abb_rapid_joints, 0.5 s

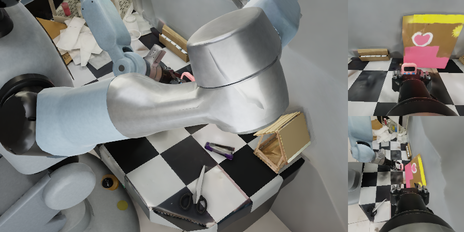R joints -103 -48 70 95 67 -23 -47, 530 -138 291, 19 38 -91, 98 -10 16, 60. L joints 154 65 -86 -109 -115 -26 -70, 527 54 53, 76 1 -65, 2 -100 1, 67. Camera -29 -609 930, 38 50 -78, 81 -59 1
T_ROB_R: MoveAbsJ [-103.2,-48.1,69.9,94.6,66.9,-22.8,-46.6], vmax, fine, tool0;
T_ROB_R: g_MoveTo 60.1;
T_ROB_L: MoveAbsJ [154.2,65.1,-85.7,-108.6,-115.0,-26.3,-69.7], vmax, fine, tool0;
T_ROB_L: g_MoveTo 66.8;

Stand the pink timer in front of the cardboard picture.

T_ROB_R: g_MoveTo 59.9;
T_ROB_L: MoveAbsJ [155.6,76.0,-88.2,-100.7,-118.2,-25.2,-71.2], vmax, fine, tool0;
T_ROB_L: g_MoveTo 25.9;
